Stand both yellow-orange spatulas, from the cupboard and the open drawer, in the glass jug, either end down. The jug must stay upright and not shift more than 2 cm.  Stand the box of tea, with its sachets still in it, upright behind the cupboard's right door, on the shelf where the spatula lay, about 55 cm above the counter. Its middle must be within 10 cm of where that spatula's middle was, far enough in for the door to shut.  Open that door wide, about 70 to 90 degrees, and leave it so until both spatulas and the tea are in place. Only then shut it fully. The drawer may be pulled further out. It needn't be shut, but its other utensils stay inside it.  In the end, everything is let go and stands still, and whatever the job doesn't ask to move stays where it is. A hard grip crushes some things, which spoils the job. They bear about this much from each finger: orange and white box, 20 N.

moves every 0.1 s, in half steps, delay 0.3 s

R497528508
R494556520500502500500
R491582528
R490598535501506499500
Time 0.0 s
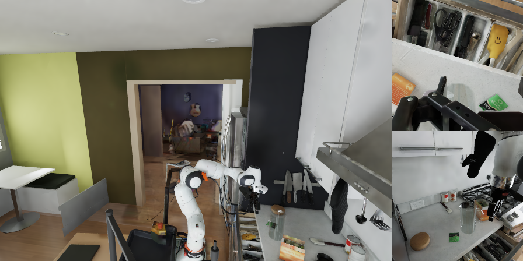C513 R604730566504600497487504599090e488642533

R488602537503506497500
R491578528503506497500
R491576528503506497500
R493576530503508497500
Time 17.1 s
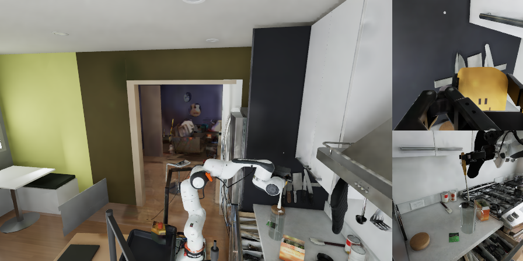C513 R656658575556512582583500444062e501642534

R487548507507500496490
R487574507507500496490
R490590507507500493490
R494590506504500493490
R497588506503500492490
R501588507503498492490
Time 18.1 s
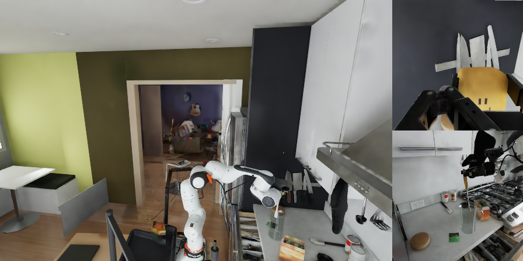C513 R653680575557512581582502442062e501642534

R510584510506496492490
R510582510506496492490
R511576509506496492490
R511550509506498492490
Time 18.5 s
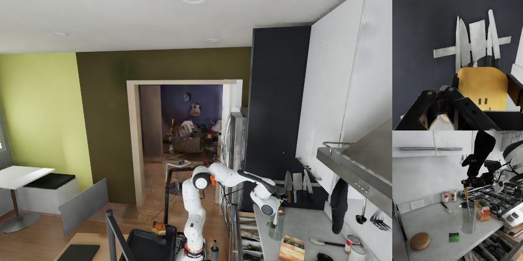C513 R653694575557512581581502442062e505642533

R511538509506498492490
R511530509506498492490
R510526507506498492490
R510526507506498492490
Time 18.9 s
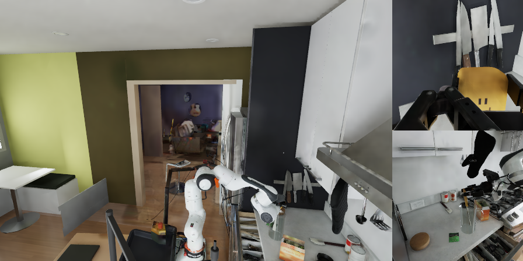C513 R653707575557513581582502442062e510643532

R510516507507498490490
R510512507507498490490
R510508507507498490490
R510510507506498492490
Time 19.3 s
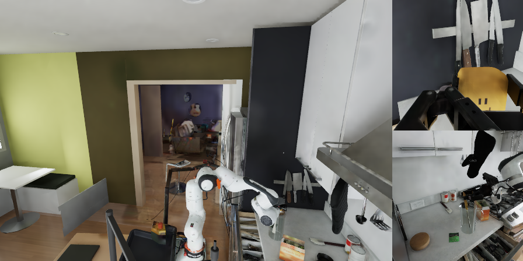C513 R653712575557513581582502442062e513643531

R511510506506498492490
R511512506506498492490
R511508506506498492490
R510504504506498492490
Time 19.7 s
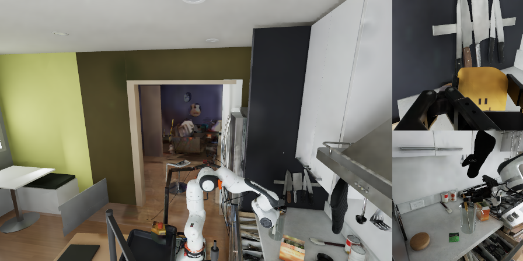C513 R653715575557513581582502443062e514644531

R510498504506498492490
R510494504507500490490
R510492504506500489490
R508492506504498490490
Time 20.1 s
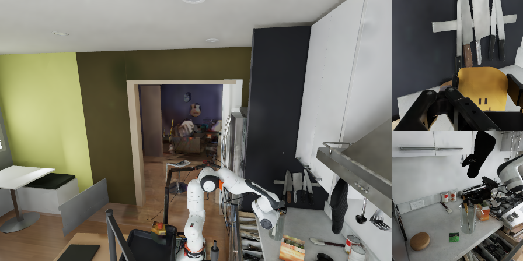C513 R653717575556513582582502443062e516644530

R508496506504498493490
R507498504
R508498503
R507496501
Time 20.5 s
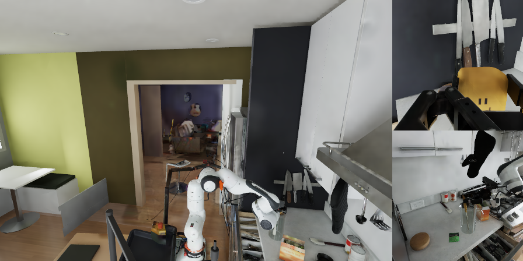C513 R653716575557510582582501443062e516644530

R506496500
R504496501
hold
hold
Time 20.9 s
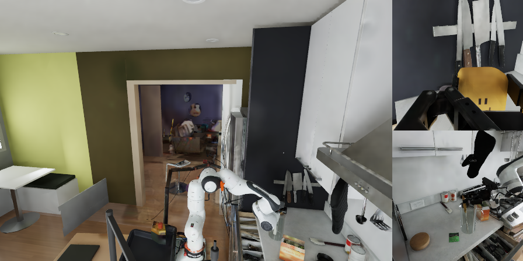C513 R654716576556508582582500443062e518645530

hold
hold
R499502499499500501514
R499500499499500501513
R499500499499500501513
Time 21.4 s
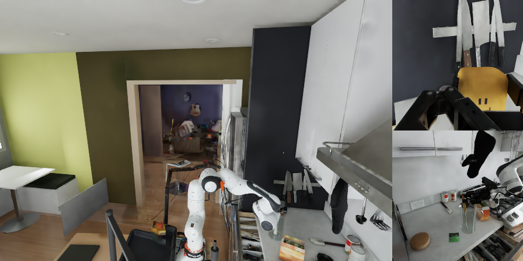C513 R654716576556508582583500444062e518645530

hold
R483490477
R471480456
R460450430490502496500
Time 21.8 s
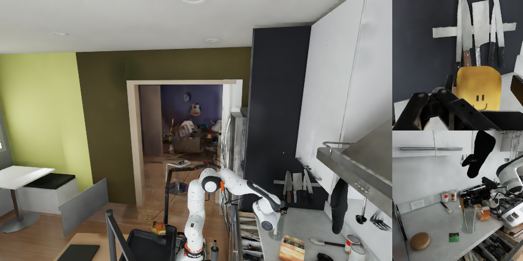C513 R654716576556508582583500444075e518645530

R447424415482504493500
R458408432470506487500
R474402456462506484500
R490410479455508480500
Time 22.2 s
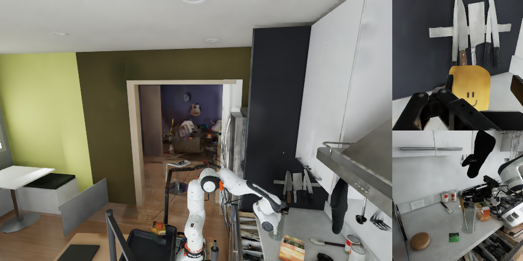C513 R654713570558509581582497442075e515644530

R507416490452510480500
R520422495449512480500
R530426496448512478500
R534426495449510477500
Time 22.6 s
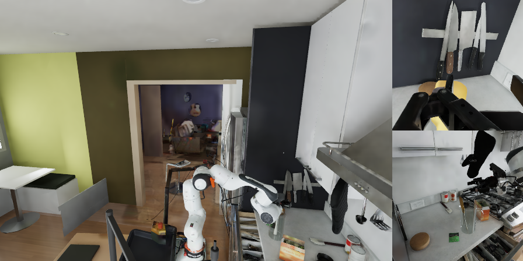C513 R653698562562516577578479442075e505642532

R535426493449510477500
R538426491448510475500
R538426491447510474500
R538424491448510473500
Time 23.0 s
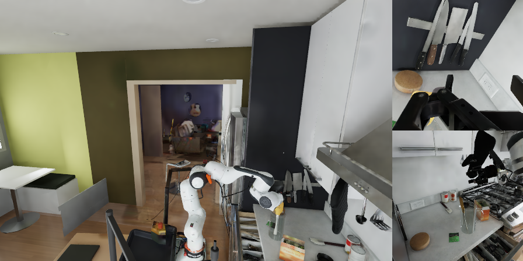C513 R657686561568525569572457445075e500642534

R538422491448510473500
R540422489448510473500
R543422489448512473500
R545424489448512473500
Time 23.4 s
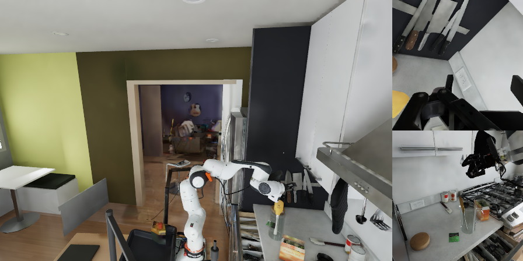C513 R663674560575532558562437454075e499642536

R551424489449510474500
R561428491451510475500
R572428491454510475500
R588442498462510481500
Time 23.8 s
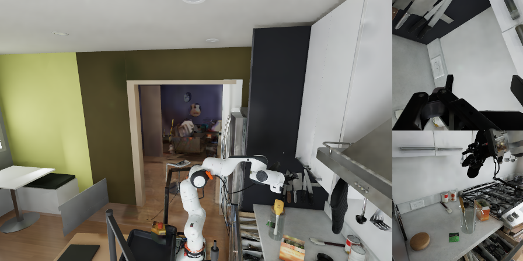C513 R668661559582534546550419469075e500642537

R598454505470510484500
R590470507480508488500
R589480508487506490500
R581486508493504493500
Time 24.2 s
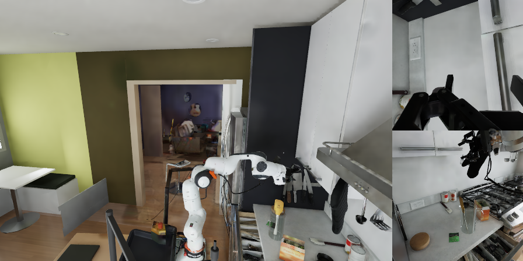C513 R675651559588533534540409488075e506643536

R572488508496502493500
R561488508497502494500
R544488505
R535490507
